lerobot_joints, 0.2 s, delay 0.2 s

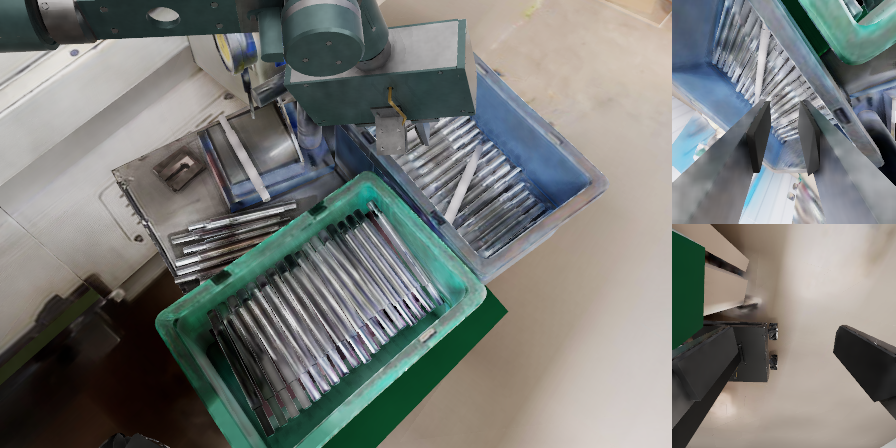R joints -70 73 100 -112 17 134 -5, 426 -415 173, -1 1 -100, 3 -100 -1, 80. L joints -146 -102 159 -51 -40 69 100, 639 7 162, 29 -23 -93, -31 90 -31, 22. Camera 289 -81 668, 39 19 -90, 46 -89 1
{"right_j1.pos": -70.0, "right_j2.pos": 73.4, "right_j3.pos": 99.8, "right_j4.pos": -111.9, "right_j5.pos": 17.1, "right_j6.pos": 133.9, "right_j7.pos": -5.0, "right_grip.pos": 100, "left_j1.pos": -146.3, "left_j2.pos": -102.4, "left_j3.pos": 158.8, "left_j4.pos": -51.1, "left_j5.pos": -39.7, "left_j6.pos": 68.8, "left_j7.pos": 100.2, "left_grip.pos": 27}

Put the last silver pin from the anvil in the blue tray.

{"right_j1.pos": -70.3, "right_j2.pos": 73.2, "right_j3.pos": 100.0, "right_j4.pos": -112.0, "right_j5.pos": 17.1, "right_j6.pos": 133.8, "right_j7.pos": -5.1, "right_grip.pos": 100, "left_j1.pos": -148.4, "left_j2.pos": -100.2, "left_j3.pos": 161.9, "left_j4.pos": -57.7, "left_j5.pos": -40.4, "left_j6.pos": 81.0, "left_j7.pos": 88.9, "left_grip.pos": 25}
